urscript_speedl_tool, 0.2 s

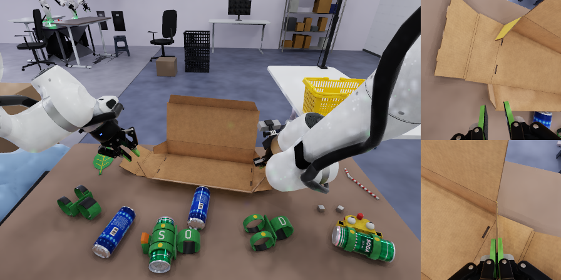R 199 548 689, -20 80 56, 94 -1 35, 4. L -256 476 644, 42 88 23, 86 -47 21, 30. Camera 595, 1 54 84, 100 -1 0

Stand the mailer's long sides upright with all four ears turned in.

speedl(in_tool([0.000, 0.000, 0.000, 0.00, 0.00, 0.00]), a=5) # right
rq_move(255) # right
speedl(in_tool([-0.018, -0.036, 0.033, -0.08, -0.01, -0.35]), a=5) # left
rq_move(167) # left
